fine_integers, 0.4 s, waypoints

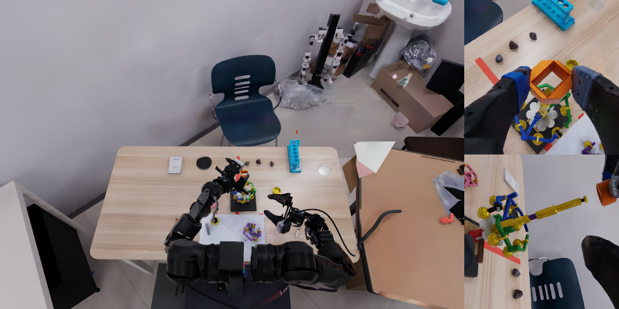R 271 -110 207, 44 90 -8, 39 -11 91, 80. L 367 -18 297, 65 -58 -49, -66 -75 2, 32. Camera -139 9 1249, 53 2 -85, 1 -100 -2
27148,-10960,20672,9641,20732,21165,7959,36679,-1753,29739,22780,-8532,13195,3171

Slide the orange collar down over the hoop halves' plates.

27146,-10946,20682,9644,20739,21160,8038,36636,-1747,28200,22889,-8623,13171,0
